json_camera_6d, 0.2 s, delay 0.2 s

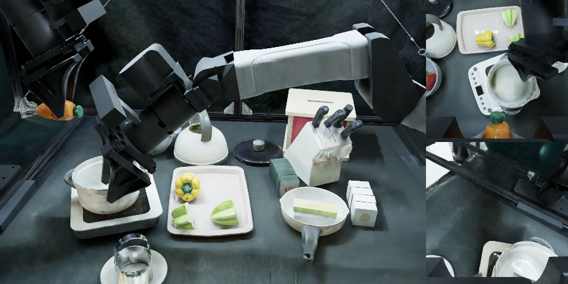R -167 75 679, -78 62 11, -38 -60 71, 42. L -259 -60 704, 45 81 39, -8 47 -88, 28. Camera 474, 0 -88 -47
{"right": {"position": [-0.167, 0.075, 0.679], "rotation": [-0.504, -0.508, -0.698, -0.379, -0.596, 0.708], "gripper": 0.042}, "left": {"position": [-0.259, -0.060, 0.704], "rotation": [0.890, -0.364, -0.276, -0.082, 0.468, -0.880], "gripper": 0.028}}

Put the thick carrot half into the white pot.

{"right": {"position": [-0.114, 0.019, 0.632], "rotation": [-0.480, -0.522, -0.706, -0.371, -0.608, 0.702], "gripper": 0.050}, "left": {"position": [-0.259, -0.060, 0.704], "rotation": [0.889, -0.364, -0.276, -0.082, 0.468, -0.880], "gripper": 0.000}}
